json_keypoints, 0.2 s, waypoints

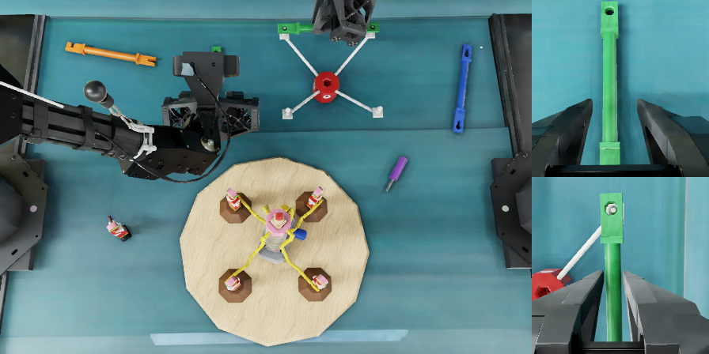R 300 -79 104, 0 43 -90, 100 -1 0, 14. L 204 93 39, 77 -3 -64, -2 -100 1, 33. Camera -160 12 775, 28 -1 -96, 0 -100 1
{"right": {"points": [300.4, -130.1, 212.8, 283.2, -78.6, 104.4, 317.4, -78.8, 104.3]}, "left": {"points": [112.3, 96.1, 116.4, 203.7, 66.7, 39.7, 204.9, 119.3, 39.0]}}

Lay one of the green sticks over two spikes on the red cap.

{"right": {"points": [300.7, -130.7, 212.1, 276.7, -79.3, 103.7, 324.6, -79.5, 103.6]}, "left": {"points": [132.6, 98.5, 98.6, 224.2, 70.6, 21.7, 224.7, 122.9, 21.2]}}
